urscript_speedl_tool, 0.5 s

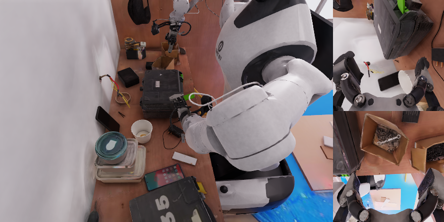R 16 594 1013, -24 97 0, -1 0 100, 119. L 48 613 562, -27 38 88, 24 92 -32, 109. Camera 790, 0 76 66, 100 0 0

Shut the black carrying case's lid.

speedl(in_tool([0.000, 0.000, 0.000, 0.00, 0.00, 0.00]), a=5) # right
rq_move(0) # right
speedl(in_tool([-0.014, -0.020, -0.037, 0.00, -0.01, -0.01]), a=5) # left
rq_move(0) # left
